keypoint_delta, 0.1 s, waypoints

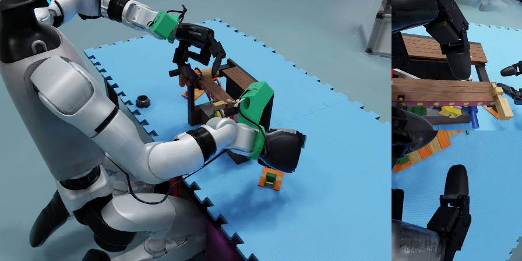R 184 553 665, 11 69 72, 99 -9 -7, 32, tips 5 66 126, 2 106 119, -42 46 51. L 11 442 768, 7 75 -66, -96 22 15, 51, tips -8 -57 130, -9 -116 125, -46 -48 60. Camera 655, 0 62 79, 100 0 0

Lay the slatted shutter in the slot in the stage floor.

R490527483503508495516511484t500502500i500499500m500500500 L500499501494501501504499498t500499500i500501500
